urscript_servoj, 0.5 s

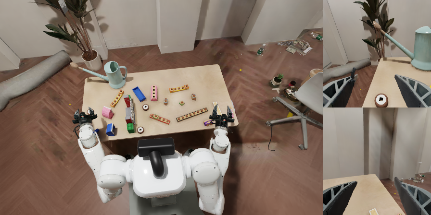R joints -124 -79 121 -129 23 15 1, 387 -424 246, 96 -26 -8, -26 -96 3, 60. L joints 103 -75 -122 -114 -9 32 -10, 454 482 213, 91 30 -27, 28 -95 -14, 61. Camera -138 -21 1304, 46 -1 -89, -6 -100 -2
servoj([-2.1562, -1.3872, 2.1164, -2.2437, 0.3997, 0.2548, 0.0136]) # right
rq_move(67) # right
servoj([1.7920, -1.3148, -2.1252, -1.9828, -0.1578, 0.5642, -0.1778]) # left
rq_move(64) # left

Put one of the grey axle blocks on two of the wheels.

servoj([-1.9834, -1.2990, 1.9764, -2.2906, 0.3678, 0.5690, -0.0962]) # right
servoj([1.6459, -1.2576, -1.9777, -2.0588, -0.1243, 0.9134, -0.1259]) # left
rq_move(67) # left
